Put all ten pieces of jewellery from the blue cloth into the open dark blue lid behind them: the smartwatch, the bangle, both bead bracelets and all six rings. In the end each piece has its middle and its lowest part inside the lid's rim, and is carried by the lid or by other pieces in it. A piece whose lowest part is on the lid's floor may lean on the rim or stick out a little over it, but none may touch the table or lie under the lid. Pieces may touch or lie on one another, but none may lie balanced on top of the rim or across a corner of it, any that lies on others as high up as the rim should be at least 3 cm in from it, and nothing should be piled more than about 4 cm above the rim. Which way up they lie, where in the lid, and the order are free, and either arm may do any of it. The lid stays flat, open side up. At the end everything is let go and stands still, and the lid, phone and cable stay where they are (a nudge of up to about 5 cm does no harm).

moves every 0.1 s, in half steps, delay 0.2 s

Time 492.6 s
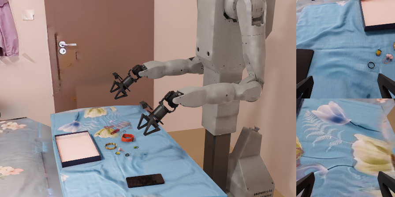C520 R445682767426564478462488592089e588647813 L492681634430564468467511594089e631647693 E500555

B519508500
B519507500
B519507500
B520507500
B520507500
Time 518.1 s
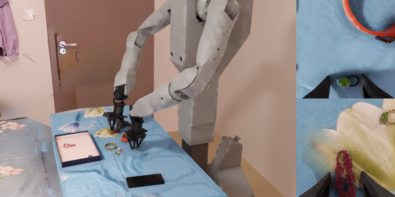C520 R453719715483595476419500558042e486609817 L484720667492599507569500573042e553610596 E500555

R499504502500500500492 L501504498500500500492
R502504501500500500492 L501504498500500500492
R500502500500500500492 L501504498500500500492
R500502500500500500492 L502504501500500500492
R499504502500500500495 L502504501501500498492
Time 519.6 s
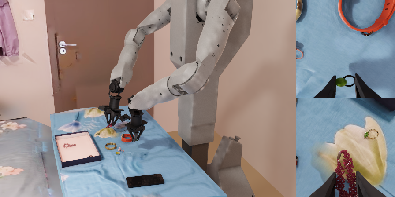C520 R445707710482596477421500562028e483607815 L481708667495599510564496577026e550605593 E500555

R394502423500528500500 L366500477505458510500
R394504423500530500500 L372508477505456510500
R391500424500530500500e470510383 L372506479504456512500e442514553
R394498423500530500500e472504373 L364500476502456513500e432506558
R401506428499528502500 L374512478500458513500
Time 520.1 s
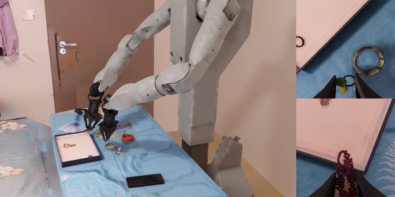C520 R415707693477596483441500580028e477612789 L443706657481598507530499596026e539608604 E500555

R413522434497528501500 L380526480501460515500
R450546456498522499500 L436552496501468509500
R479558471498518499500 L481568506500476506500
R501552485501510498500 L504558512499486502500e493522536
R508540495 L501538504499492502500e490510522
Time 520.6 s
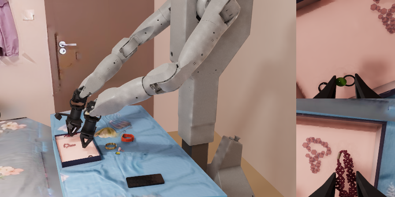C520 R396712681473595487459501591028e474612765 L421713652470595500499499600026e528612618 E500555

R502522501 L489508494
R499510502 L487500489
R500504500 L494496494
L493496495
L493496495
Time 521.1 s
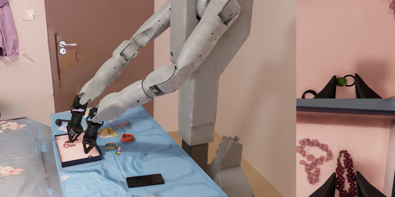C520 R397717681474596488460501592028e476614758 L422719653470595499495499600026e528614622 E500555

L492494497
L494496498
L495498496
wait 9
R500502500500502500516 L500502500500500500540
R498502499500502500516 L500502500500500500540
R499486502500502500511 L500488500500500500540
R500468500 L500472500500500500521
R527446520499492497500 L518444509500502500509
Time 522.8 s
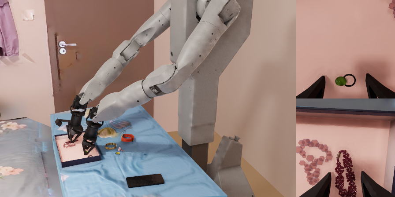C520 R397717681473596488461500592043e476614759 L422719653470595499496500600062e529614621 E500555

R547438547502484494500 L535424515
R581456583506470489500e488484651 L574446536503506499500
R609486610511460487500e493476659 L605480551501508498500e563506444
R621504619514450484500e493466648 L624514558501508496500e564514459
R624506615515444482500e490456633 L620522561503510497500
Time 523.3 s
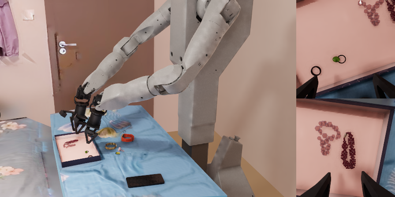C520 R406705685477596485450501587043e474611776 L428703657468595499498500600076e535612612 E500555

R599512596514448486500e483452594 L582526543501508498500
R564514575512456490500e478454556 L557534525501506498500
R513512539510474497500 L521530508
R490510503504488501500 L507528505
R491506488 L499518502
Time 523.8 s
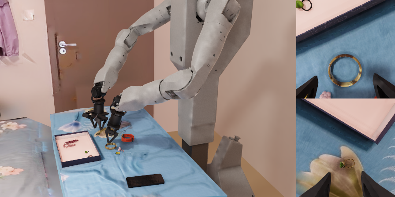C520 R430712709494600492420500560043e471603798 L452710669471596502505499600076e546615606 E500555

R501506492 L499508504
R501504498 L499502508
R500504500 L498500510
L497500508
L497500508
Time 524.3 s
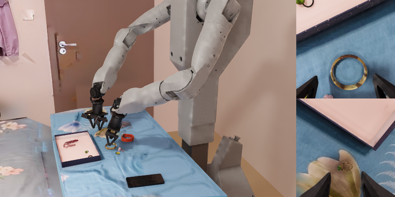C520 R429711706493599492419499558043e470602796 L451712667471596501504500600076e546616607 E500555

L498502506
L499502502
hold
hold
hold
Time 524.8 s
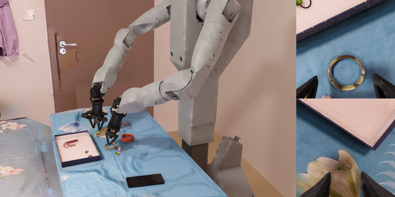C520 R429711706493599492419499558043e470603796 L451711668471596502505500600076e546616607 E500555

L500504500
L500504500
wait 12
R502512501500500500505 L502510501500502500505
R503520503500500500505 L503518499500502500505
R503528503 L504526501
R508530501 L504528499
R507522498 L504522501
R505518498 L506518502
R501516498 L504518501
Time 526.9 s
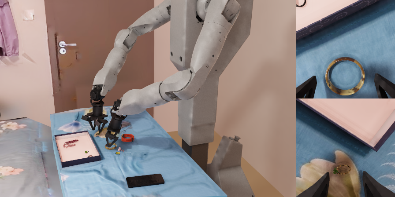C520 R429716707493599492419499559047e471604795 L451715669470596503506499600080e545617608 E500555

R501516498 L504516499
R503514497 L504516499
R503514497 L504514501
R503512497 L503514499
R503510499 L502512501
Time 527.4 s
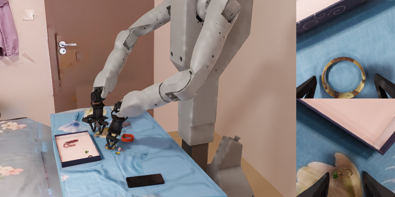C520 R429718707493599492419499559047e471605794 L452717669470595503506499600080e545617609 E500555

R503508499 L502510501
R501508498 L502508501
R501506496 L502506501
R501506496 L503506499
R501506496 L503506499
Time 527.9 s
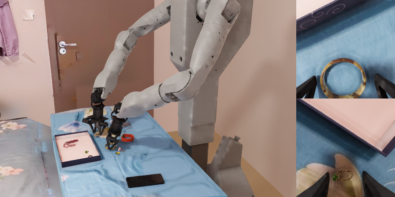C520 R429719708494599492419500559047e471605794 L452718669470595503506499600080e545618610 E500555

R501506496 L501504498
R501506496
R501506496
R501506496
R501506496
R501506496
R501506496
R501506496
R501506496
R501506496
R501506496
R501506496
R501506496
R501506496
R501506496
R501506496
R501506496
R501506496
R503506497
R501506496
R501506496
R503506497
R503506497498498499495 L500504500499500502495
R503506497498498499495 L500504500499500502495
R501506498500500500492 L502504501500500500492
R498506499500500500492 L504504501500500500492
R498506499499500502492 L502504501500500500492
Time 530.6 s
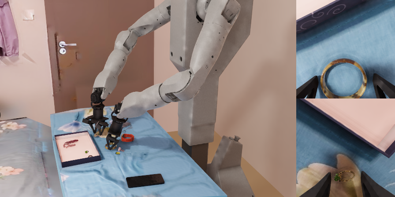C520 R430720707495599491419501558041e471605794 L451719669470595502506500600075e545618610 E500555

R495504502501500503492 L502504501500500500492
R494504504501500503492 L502504501500500500492
R492504504501500503492 L500504500500500500492
R490504505501500504492 L500504500500500500492
R489504507501500504492 L499502502500500500495
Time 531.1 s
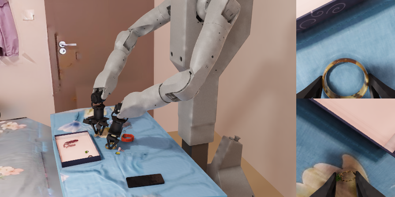C520 R431720706496599490419503558026e471605793 L452719669470595502506500600062e545618610 E500555

R488504509502500505495 L500502500500500500495
R490504505501500504495 L500504500500500500506
R490496505501500503506 L500488500
R490486505 L500474500
R489464502501504504500 L489440494
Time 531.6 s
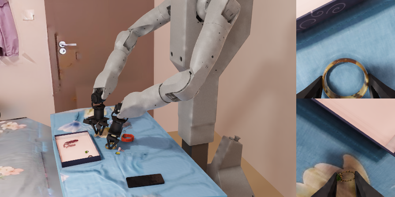C520 R431720706496599490418502558025e471605793 L452719669470595502506500600062e545618609 E500555

R494448500497506501500 L480416486
R477438475494514500500 L433426463499504502500
R459438460495520502500 L392450446499508502500
R443460439492526505500 L370478431495508502500
R445484423490528505500e487508436 L366486441497510503500
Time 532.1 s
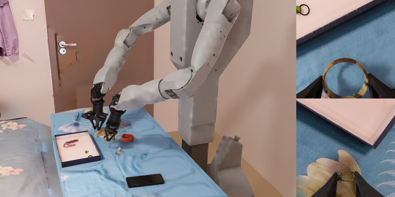C520 R427711706491599491423499564025e471604796 L447707668472596505509498600062e543613606 E500555

R448508421489532507500e490514422 L369490450499512502500
R452516427491534507500 L371494451497514501500
R463528444490534509500 L389514455497512503500
R481544459493532508500 L404532465497512503500
R503554480494524504500 L441548487499510502500
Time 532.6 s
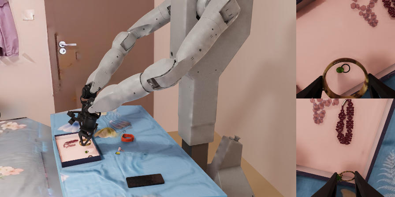C520 R411708690480597487444499583025e470607783 L419706653472596507519499598062e525606614 E500555

R514554492495520502500 L474560501498508499500
R510534495497514501500 L492548510e491532560
R503520497498508499500 L496534511e501530545
R500506494 L502520511
R498500495 L505514504
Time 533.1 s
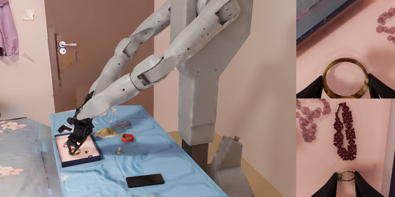C520 R411718687473596489460499592025e475613775 L408716648471595507525500597062e515606630 E500555

R499500496
R499500496
R498498495
R498498495
hold
hold
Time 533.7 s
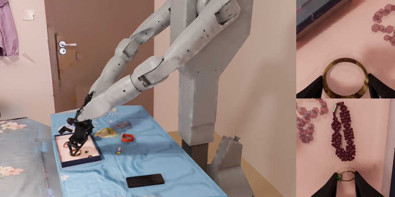C520 R411719687473596489461500592025e475614774 L409718650472596508525500597062e515608633 E500555

hold
R500502500500500500515 L500502500500502500514
R500502500500500500515 L500502500500502500512
R500488500500500500511 L500490500499500502508
R500474500 L498480499
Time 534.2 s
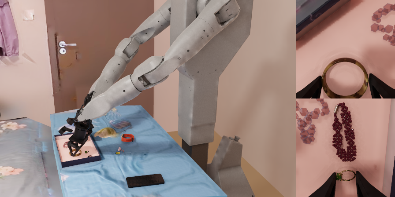C520 R411718687473596488461500592033e475613775 L409718650472596508525499597069e515608632 E500555

R511448504500498500500 L510460495500504500500
R517430517500496500500 L520444492501508498500
R555444537501486498500 L556450486500524500500
R583470558503480497500 L585466484499538502500e562480388
R604494570506472494500 L613490482498558499500e568476389
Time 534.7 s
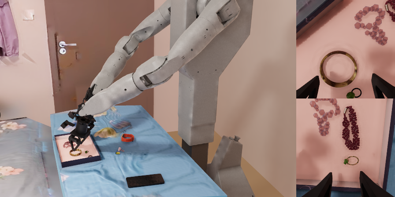C520 R415707686474596486458502591039e474611782 L411710653472595510531499595073e519605622 E500555

R621516576510464491500e523494594 L631504486499570497500e567472399
R620516574510460489500e520490584 L631508486499580497500
R616510568508458490500 L614498486500582500500
R608506565509458493500 L588486485499584502500e532466446
R601500562509458493500 L572478488501584504500e535480457
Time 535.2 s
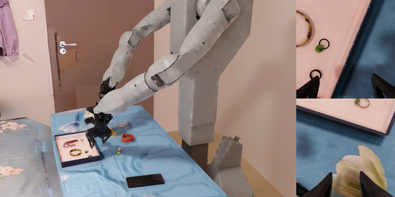C520 R440705700484598485435501576039e476607803 L441710652483596524577498563073e531598600 E500555

R589504554509460493500 L578496496501580503500
R579508546508464495500 L590514499501574498500
R552522534507470498500 L567524497499558497500e520512492
R536534524507476498500 L536518496500548500500e520528503
R516532510504486499500 L513518500501524503500
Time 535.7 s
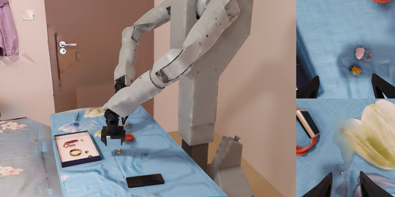C520 R463706714494599488413501549039e478602814 L460708651501595530600499499073e535591592 E500555

R504526501502494501500 L522530497499512497500
R499516497e510516497 L511522500e514528509
R499508497e510514502 L503512503e512524507
R504506499 L504508506
R511510506 L513510500
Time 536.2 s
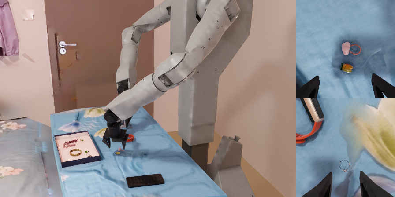C520 R465711715495599490409499541039e478602814 L462711650505596529598501481073e538595593 E500555

R511510506 L504504501
R507506505
R503506503
R501504503
R502504501
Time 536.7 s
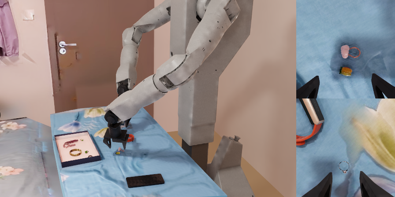C520 R466711715495599490409499541039e479603814 L463712651505596529598500481073e539597593 E500555

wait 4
L498504499500500500495
R500504500 L498504499501500498495
R502506501 L498506499501498498492e521530508
R504508501 L499508497500498500492e529538508
R504512501 L506520500502500501492
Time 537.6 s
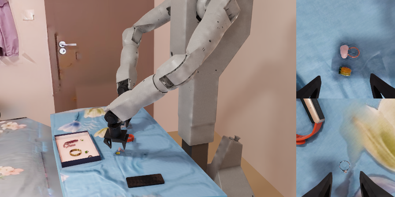C520 R466711715495599490409500541039e479603814 L463711650506596529598499481067e539597593 E500555

R502516501 L525534496499502496492
R501524498 L515534495499500497492
R501526496 L499526497498500499492e518538519
R501522496 L496520501499500502493e520540520
R501518496e512518496 L503522510
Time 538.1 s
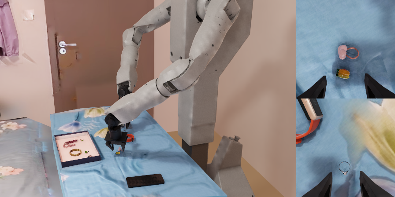C520 R466715716495599491409499541039e479604813 L463714650506595529598499482052e542603595 E500555

R499516496e513520498 L521534508
R504516499 L511526504
R506516500 L499514502
R503512497 L495510502e504518512
R499510497 L495510502e506520513
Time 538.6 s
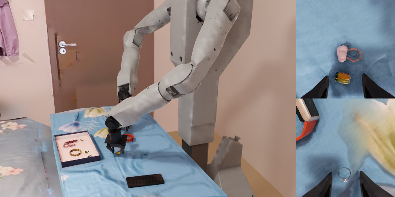C520 R467718716495599491409499541039e481607812 L464719650506595530598499483046e545608599 E500555

R501510496 L501512504
R499508497 L512516507
R501508496 L509514503
R501506496 L499508502
R501506498 L499506502
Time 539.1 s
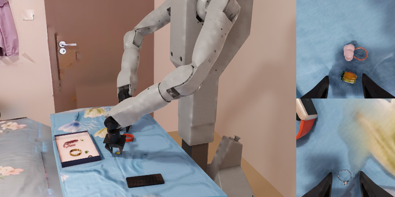C520 R467719716495599491409499541039e481607812 L462719650505595530599501483046e545609600 E500555

R501506496 L499504502
R501506496
R501506496
R501506496
R501506496
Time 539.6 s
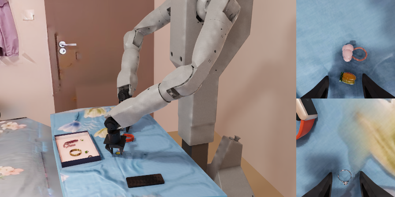C520 R467719716495599491409499541039e481607812 L462719650505595530598500483046e545609600 E500555

R501506496
R501506496
R501506496
R501506496498498499495 L500502500500500500495
R501506496498498499495 L500502500500500500495
R499504497500500500492 L500504500500500500492
R498504499500502500492 L501504498500500500492
R496504499500502500492 L500502500500500500492
